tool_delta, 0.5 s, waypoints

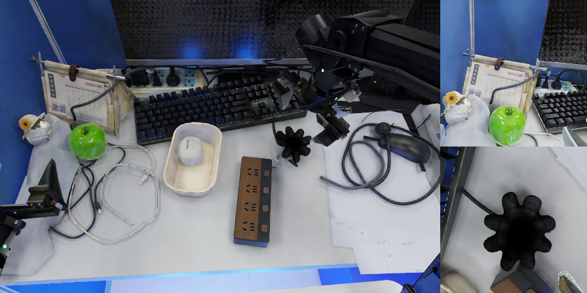R 162 476 425, -10 97 24, 60 25 -76, 87. L -309 407 265, 0 -1 100, 100 -10 0, 87. Camera 602, 0 80 60, 100 0 0

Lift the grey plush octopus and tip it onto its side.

R499496506495492508500 L500500500
